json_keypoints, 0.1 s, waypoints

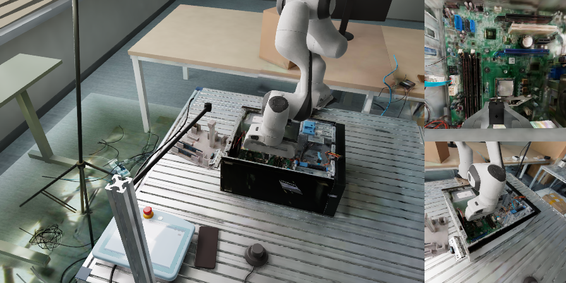R 512 235 77, -5 -10 -99, 62 -78 5, 0. Camera 1258 901 988, -44 -62 -65, -82 58 0
{"arm": {"points": [517.1, 247.8, 196.0, 505.4, 243.3, 76.3, 517.8, 227.6, 77.3]}}

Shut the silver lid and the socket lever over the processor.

{"arm": {"points": [530.6, 257.3, 176.4, 521.9, 256.2, 56.3, 534.2, 240.4, 57.3]}}
